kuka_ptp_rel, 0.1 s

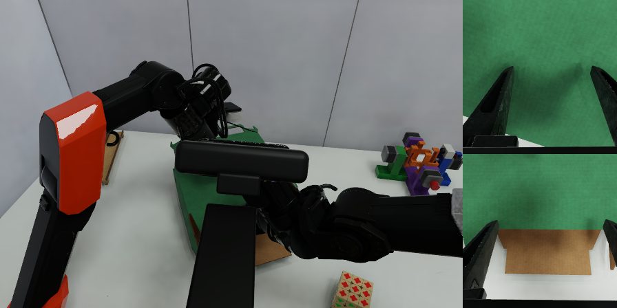R joints 67 91 -61 10 -32 25, 228 -33 161, 73 37 -57, 44 -90 -2, 93. L joints -39 120 -129 70 -1 4, 342 64 155, 31 -28 -91, -66 -75 1, 69. Camera -154 -37 593, 77 10 -63, 13 -99 0

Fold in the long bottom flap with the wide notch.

R: GRIP(93.7)
L: PTP_REL {A1 0.00, A2 0.04, A3 -0.18, A4 0.13, A5 0.00, A6 0.00}
L: GRIP(69.7)
